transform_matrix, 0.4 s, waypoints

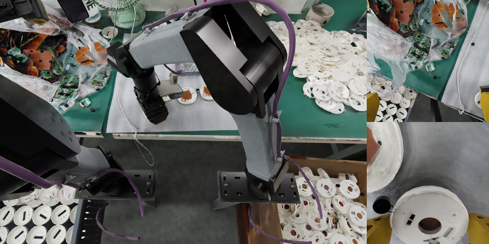R 228 111 229, 0 -1 -100, -86 -51 1, 64. L 237 343 523, 44 18 -88, 40 -92 1, 93. Camera -85 9 768, 45 1 -89, 2 -100 0
right matrix: 0.507 -0.862 -0.005 0.228 -0.862 -0.507 -0.007 0.111 0.004 0.008 -1.000 0.229; gripper: 0.064
left matrix: 0.803 0.400 0.442 0.237 0.357 -0.916 0.181 0.343 0.478 0.013 -0.879 0.523; gripper: 0.093

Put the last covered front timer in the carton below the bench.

right matrix: 0.495 -0.869 -0.005 0.225 -0.869 -0.495 -0.005 0.066 0.002 0.007 -1.000 0.275; gripper: 0.051
left matrix: 0.804 0.397 0.442 0.237 0.354 -0.918 0.180 0.343 0.477 0.012 -0.879 0.523
